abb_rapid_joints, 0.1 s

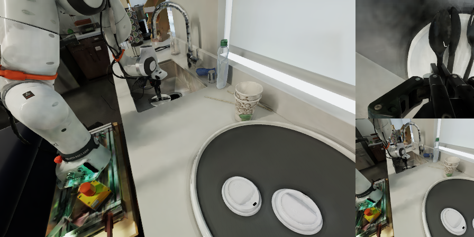R joints 28 33 11 -124 -15 157 62, 414 359 -125, -3 1 -100, 21 98 0, 7. Camera 276 -495 435, 20 71 -67, 91 -39 -15
MoveAbsJ [28.1,33.4,10.6,-124.2,-14.8,156.6,62.1], vmax, fine, tool0;
g_MoveTo 6.9;

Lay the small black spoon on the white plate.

MoveAbsJ [28.8,36.2,9.3,-121.4,-16.3,156.9,61.4], vmax, fine, tool0;
g_MoveTo 0.0;
